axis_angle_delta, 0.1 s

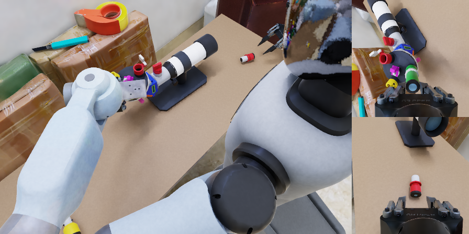R 331 -544 514, 36 64 -68, 92 -37 14, 45. L 440 119 728, 42 -39 -82, -65 50 -57, 30. Camera -15 357 1415, 36 -37 -86, -72 -70 0

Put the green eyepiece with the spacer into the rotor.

right gripper: 4.6
left position: 0.1 -0.3 -0.4; rotation: 0.59 -0.23 0.78 0.1; gripper: 0.0
